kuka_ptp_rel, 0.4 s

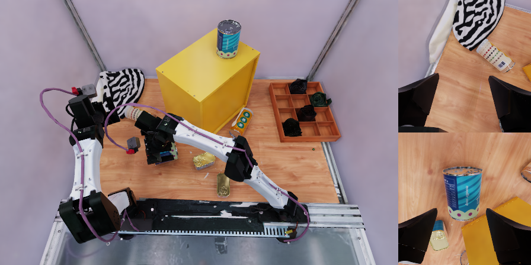R joints 66 141 141 -67 -5 -43, 228 187 123, 8 39 -92, 93 31 21, 88. L joints 19 61 52 -20 0 0, 319 421 231, 82 29 -49, 34 -94 0, 89. Camera -176 7 939, 51 3 -86, 2 -100 -2

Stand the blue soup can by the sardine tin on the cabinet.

R: PTP_REL {A1 -0.33, A2 -1.00, A3 -4.79, A4 4.72, A5 0.01, A6 -0.50}
R: GRIP(88.6)
